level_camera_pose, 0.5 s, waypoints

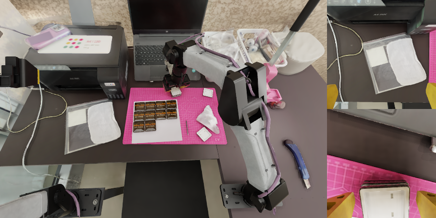R 66 531 413, -3 99 14, 95 -1 31, 63. L -365 250 217, -3 88 47, 100 1 5, 94. Camera 562, 1 88 48, 100 -2 0
R517633353497599514595499531063 L409562304497588547600501505094

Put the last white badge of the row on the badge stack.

R520615354496599514595500530064
